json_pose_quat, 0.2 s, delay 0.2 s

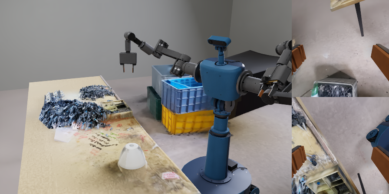R 326 -715 228, 0 0 -100, -68 73 0, 68. L 372 487 361, 67 0 -74, -38 -86 -35, 68. Base. Camera 1631 1111 815, -59 -73 -34, -77 63 0
{"right": {"position": [0.326, -0.715, 0.228], "rotation": [0.001, 0.367, -0.930, 0.000], "gripper": 0.068}, "left": {"position": [0.372, 0.487, 0.361], "rotation": [0.096, -0.899, 0.249, -0.346], "gripper": 0.068}, "base": [0.000, 0.000, 0.000]}

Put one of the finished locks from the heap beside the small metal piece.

{"right": {"rotation": [0.001, 0.367, -0.930, 0.001]}, "base": [0.019, -0.003, 0.037]}
